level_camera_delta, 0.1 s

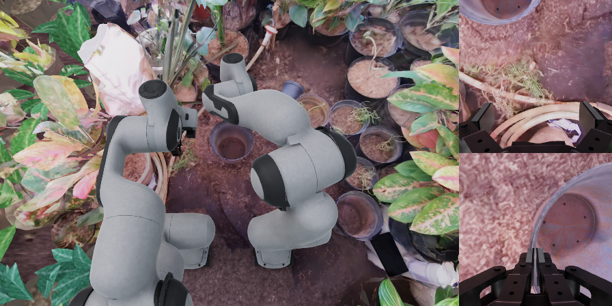R -2 954 471, -1 98 -18, 2 -18 -98, 3. L -194 826 316, 0 100 -4, 1 -4 -100, 85. Camera 1124, -1 95 31, 100 1 0

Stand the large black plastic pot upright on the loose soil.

R504503503502501498497
